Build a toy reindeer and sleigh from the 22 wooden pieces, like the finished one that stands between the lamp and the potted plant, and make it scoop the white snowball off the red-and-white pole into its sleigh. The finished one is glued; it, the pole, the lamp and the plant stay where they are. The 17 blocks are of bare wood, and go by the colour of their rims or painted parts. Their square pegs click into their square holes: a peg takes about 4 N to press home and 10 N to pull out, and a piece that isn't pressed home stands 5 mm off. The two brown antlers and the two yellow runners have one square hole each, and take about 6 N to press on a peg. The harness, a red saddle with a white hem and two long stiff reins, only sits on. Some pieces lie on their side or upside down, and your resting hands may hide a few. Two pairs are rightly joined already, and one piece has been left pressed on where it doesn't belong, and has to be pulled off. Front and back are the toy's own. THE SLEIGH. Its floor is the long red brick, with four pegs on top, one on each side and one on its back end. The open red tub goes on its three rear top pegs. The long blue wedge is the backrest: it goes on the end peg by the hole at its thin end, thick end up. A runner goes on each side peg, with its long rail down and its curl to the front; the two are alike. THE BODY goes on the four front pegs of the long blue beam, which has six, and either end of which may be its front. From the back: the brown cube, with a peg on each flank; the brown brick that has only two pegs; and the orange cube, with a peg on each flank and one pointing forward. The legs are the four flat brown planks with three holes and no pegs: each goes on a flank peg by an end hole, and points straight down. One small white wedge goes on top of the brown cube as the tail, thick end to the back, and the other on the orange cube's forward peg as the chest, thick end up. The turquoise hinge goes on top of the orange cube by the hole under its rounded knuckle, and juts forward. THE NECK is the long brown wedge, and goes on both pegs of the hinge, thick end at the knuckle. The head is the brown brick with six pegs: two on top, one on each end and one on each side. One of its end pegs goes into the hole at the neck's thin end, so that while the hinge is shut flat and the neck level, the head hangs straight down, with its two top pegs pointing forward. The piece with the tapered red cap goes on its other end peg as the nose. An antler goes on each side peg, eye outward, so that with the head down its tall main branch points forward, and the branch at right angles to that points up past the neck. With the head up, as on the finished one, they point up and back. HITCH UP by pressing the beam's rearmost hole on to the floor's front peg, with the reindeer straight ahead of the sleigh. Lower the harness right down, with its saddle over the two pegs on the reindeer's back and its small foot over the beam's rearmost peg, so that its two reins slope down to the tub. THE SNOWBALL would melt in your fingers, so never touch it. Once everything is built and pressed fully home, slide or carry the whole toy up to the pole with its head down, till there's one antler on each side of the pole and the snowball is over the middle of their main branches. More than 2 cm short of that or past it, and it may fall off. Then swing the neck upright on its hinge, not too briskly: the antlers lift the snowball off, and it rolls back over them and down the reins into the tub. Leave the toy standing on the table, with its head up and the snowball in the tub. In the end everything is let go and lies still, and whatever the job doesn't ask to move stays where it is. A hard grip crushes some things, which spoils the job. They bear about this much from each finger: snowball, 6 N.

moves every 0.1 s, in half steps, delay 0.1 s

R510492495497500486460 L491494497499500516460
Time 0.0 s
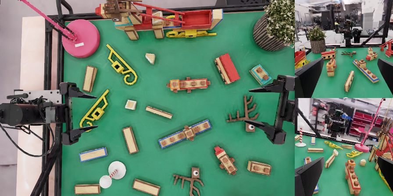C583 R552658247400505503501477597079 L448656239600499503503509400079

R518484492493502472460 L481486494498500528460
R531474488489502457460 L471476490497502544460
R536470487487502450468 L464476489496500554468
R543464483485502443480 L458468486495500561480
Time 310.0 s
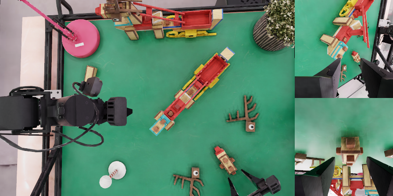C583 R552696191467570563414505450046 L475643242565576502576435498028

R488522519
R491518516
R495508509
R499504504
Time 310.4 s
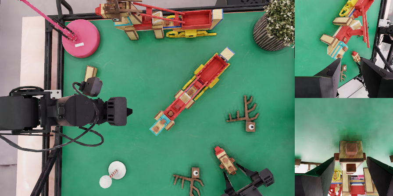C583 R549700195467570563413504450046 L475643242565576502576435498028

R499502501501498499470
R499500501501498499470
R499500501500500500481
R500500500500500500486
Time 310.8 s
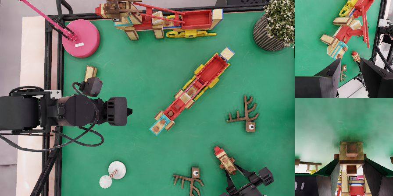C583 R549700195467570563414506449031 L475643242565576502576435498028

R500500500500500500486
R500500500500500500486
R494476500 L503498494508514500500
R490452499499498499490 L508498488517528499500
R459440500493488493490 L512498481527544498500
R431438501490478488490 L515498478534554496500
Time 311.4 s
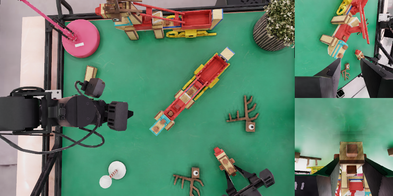C583 R548694195467571562415506448031 L476643240565576499574435484028

R408434508490472490490 L515498475538560494500
R403430513491470495490 L516498474539562493500
R405426523496468499490 L517500472539562493500
R408422529497468503490 L517500472539562490500
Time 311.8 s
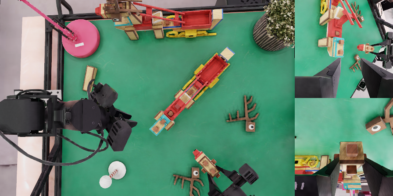C583 R528679198460577549428507431031 L478644233566574489552444435028

R418420536503470506490 L519498471538562489500
R424420541506474508490 L517500470539562487500
R436426542507478510490 L517502472541560486520
R448436539507480510490 L517500472539560484520
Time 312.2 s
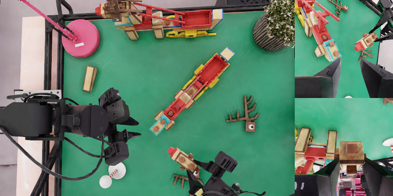C583 R514666204449575543441506420031 L480644227566573481518460410032

R462448533507486507490 L519500471539560484512
R471456528506488505490 L519502468538560483500
R484476515503494503490 L520506472535552483500
R495490506 L519506474529546483500
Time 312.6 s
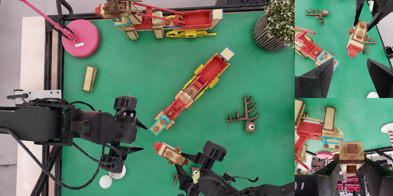C583 R506656211442570541449507414031 L482646222564571472476485404047

L519510479522536488500
L521514481518528489500
L512510490510514495500
L504504496
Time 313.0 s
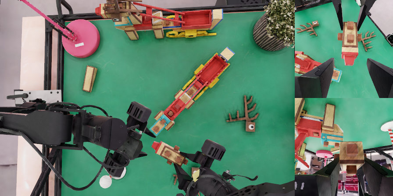C583 R506655211442570540449507414031 L485649218563570468453502412047

hold
hold
hold
L510512495500500497500
L519520491
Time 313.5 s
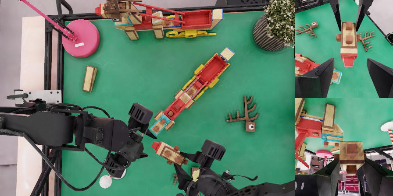C583 R506655211442570540449507414031 L486649218563570467452502412047

L526528489
L526528489
L519522491
L512518492
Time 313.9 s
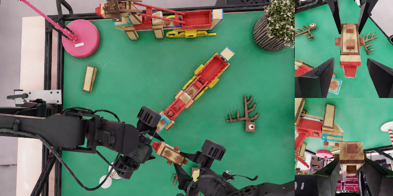C583 R506656211442570540449507414031 L491654215564570467452503412047

L507510496
L506506500
L503502500500500500469
L501500499501500499469
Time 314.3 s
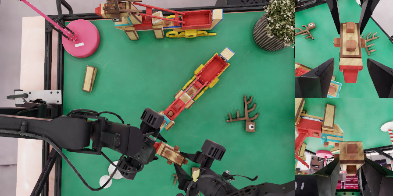C583 R506656211442570540449507414031 L492656215564570467452503412042

L500500500500498500481
L500500500500498500487
L500500500500500500487
L500498500500500500487
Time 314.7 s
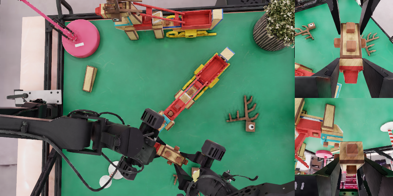C583 R506656211442570540449507414031 L492657214564570467452503412031

hold
R500500500500500500514
R500502500500500500514
R500500500500500500511
hold
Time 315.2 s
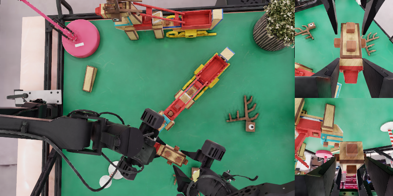C583 R506656211441570540449507414043 L492657214564570468452503412031

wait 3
R517482491
R533462482
R562472495486512495500
R582494511471526487500
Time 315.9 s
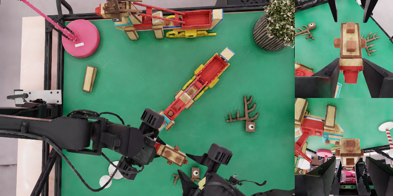C583 R511651209442571540449506414043 L492656214564570468452503412031

R592536533461540480500
R594568543457546476500
R594586546457550476500
R592586542458552477500
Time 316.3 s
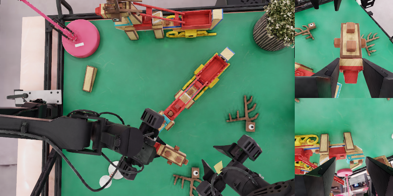C583 R531660217466589531423493436043 L492656214564570468452503412031

R596586538462554476500
R597586533464554474500
R599584526467554474500
R597582522469556474500
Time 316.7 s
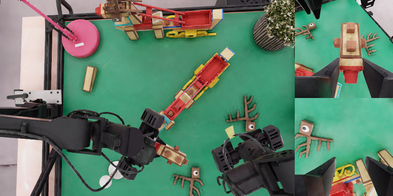C583 R547674223488598518406495467043 L492656214564570468452503412031

R585574514475550477500
R575566510481542479500
R554556504487528485500
R538550503493520490500
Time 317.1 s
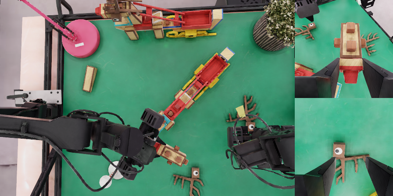C583 R563688226506600504400506499043 L492656214564570468452503412031

R517528502496510496500
R507510501
R500500500
hold
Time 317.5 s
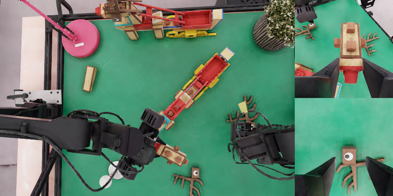C583 R567692227509600501401509506043 L492656214564570468452503412031

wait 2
R500516500
R500532500
R500540500
R500540500
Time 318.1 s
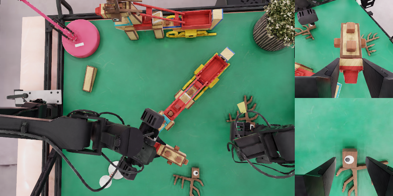C583 R567696227509600501401509505043 L492656214564570468452503412031

R501532501
R501524501
R500514500
R500508500
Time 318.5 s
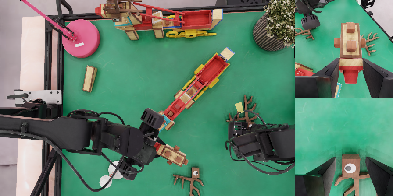C583 R567702227509600501401509505043 L492656214564570468452503412031

R500504500500500500467
R500502500500500500467
R503502500499500499479
R501502501499500499486
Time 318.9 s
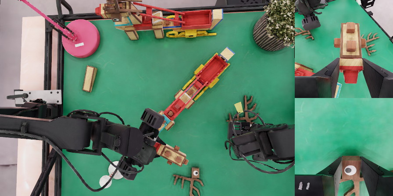C583 R567703227509600501401509505025 L492656214564570468452503412031

R503502500500500500486
R500500500500500500486
hold
hold
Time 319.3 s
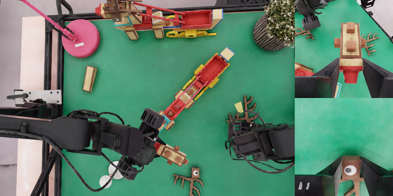C583 R567703227509600500401509505025 L492656214564570468452503412031

hold
hold
R499474499
R497448497500498500490
R473426491499480513490
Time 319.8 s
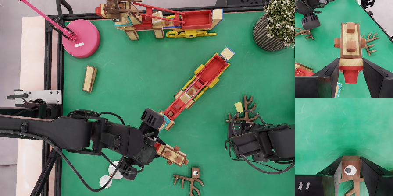C583 R566700227509600500401509505025 L492656214564570468452503412031

R453418483498464523490
R436420478500450533490
R433424476501444537490
R432430473504442539490
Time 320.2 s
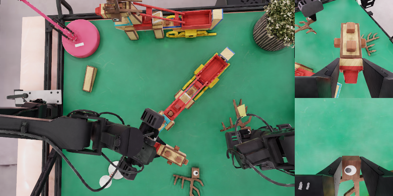C583 R558685223494600499402494479025 L492656214564570468452503412031

R434432471506442541490
R437434474509444541490
R438432473511446541490
R441426472517448543490
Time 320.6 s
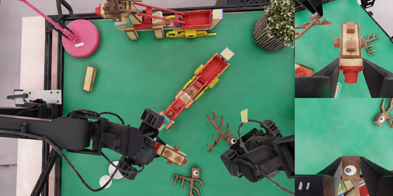C583 R545672217468595495423471442025 L492656215564570468452503412031

R444424472519448545490
R445420474521450545490
R449418472523454546490
R452416472524458547490 L492480503501508496490
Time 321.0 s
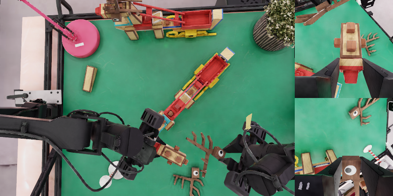C583 R534658212444582490460463416025 L492656215564570468452503412031

R457416473527460547490 L483458506503518491490
R461422477526466543490 L498452496505536483490
R465432479523472537490 L516460485506550476490
R465452481518480528490 L535470478507558469490
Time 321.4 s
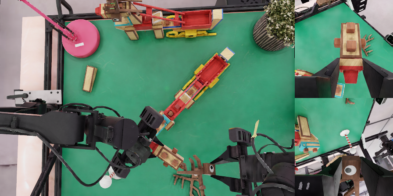C583 R526644206425565484495471404025 L491650215563565459439509421031

R465468484515486522490 L542476476507560463490
R478486491508494512490 L545482479506558459490
R493494499 L545486481507554457490
L538492486506546459490
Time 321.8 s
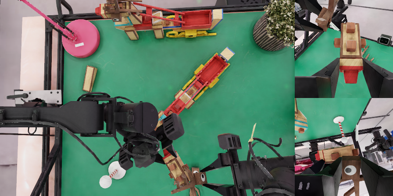C583 R520639204419556482507479403025 L499646212557551436418530451031

L531494488506540462490
L524498492502530469490
L518498495502524474490
L510500498501514487490
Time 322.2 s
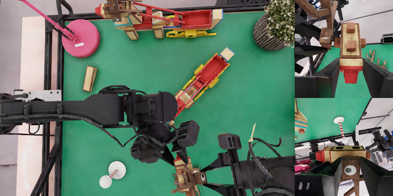C583 R520639204419556482507479403025 L506645211551540423419551473031

L503500500501504496490
hold
hold
hold
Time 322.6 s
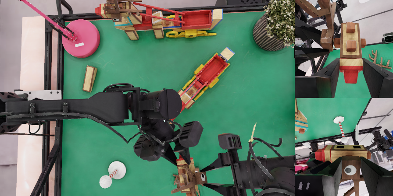C583 R520639204419556482507479403025 L507646211549538422420555476031

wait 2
R500498500
R500498503
hold
R499502501
R497502500
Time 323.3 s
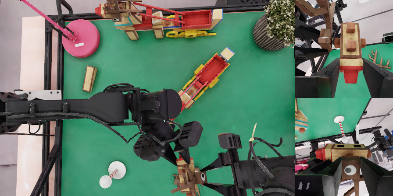C583 R520639204419556482506478403025 L507646211549538422420555476031

R496502499
R494502497
R494504497
R494504500
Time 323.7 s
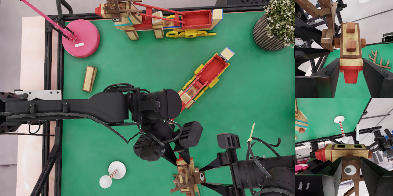C583 R520639204419556483506478403025 L507646211549538422420555476031

R494504500
R494504497
R493506496
R491506497499502501490
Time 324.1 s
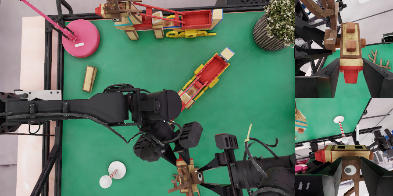C583 R519640203419556482506478403025 L506646210549538421420555477031

R493508496
R493510496
R494508497501502501490 L503498503
R491508497 L503496503
